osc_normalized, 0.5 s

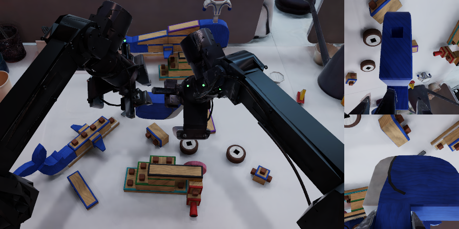R 482 -13 194, 47 35 -81, -21 94 28, 32. L 473 57 225, 32 -42 -85, 95 12 29, 44. Camera 6 2 707, 64 0 -77, 1 -100 1

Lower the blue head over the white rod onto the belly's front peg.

[0.000, 0.000, -0.002, -0.003, 0.005, 0.000, 0.58, 0.062, -0.053, -0.121, -0.003, -0.005, 0.000, -0.01]
